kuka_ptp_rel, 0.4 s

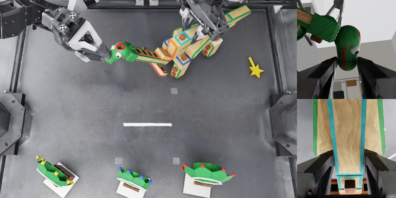R joints -43 11 9 20 67 95, 229 -118 141, -20 27 -94, -81 -58 0, 31. L joints 45 -1 37 -98 84 43, 91 83 295, -58 -81 6, -4 11 99, 24. Camera -156 -1 806, 29 0 -96, 0 -100 0

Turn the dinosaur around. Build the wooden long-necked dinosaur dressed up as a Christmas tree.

R: PTP_REL {A1 -0.07, A2 0.00, A3 0.00, A4 0.00, A5 0.04, A6 -0.08}
R: GRIP(0.0)
L: PTP_REL {A1 1.45, A2 0.64, A3 9.88, A4 -0.01, A5 2.69, A6 10.18}
L: GRIP(0.0)
